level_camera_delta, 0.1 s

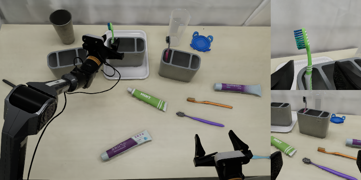R 273 690 171, -11 29 95, 99 -4 12, 99. L -59 743 563, 40 21 89, 92 -14 -37, 49. Camera 879, 4 90 42, 100 -5 0

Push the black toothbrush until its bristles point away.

R500500500 L500496500500500499501
